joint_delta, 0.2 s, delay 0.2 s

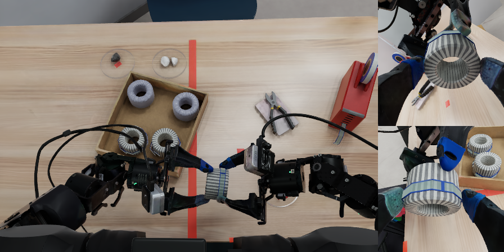R joints 23 57 -70 86 27 40 21, 185 -50 143, 3 92 -39, 98 -10 -16, 63. L joints -19 -26 57 57 37 -5 -71, 183 -24 138, -12 -99 -2, -70 10 -70, 62. Camera -1 -11 865, 39 3 -92, 2 -100 -3

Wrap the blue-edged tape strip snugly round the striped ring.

R490501497500504492492495 L500507499489498508487485
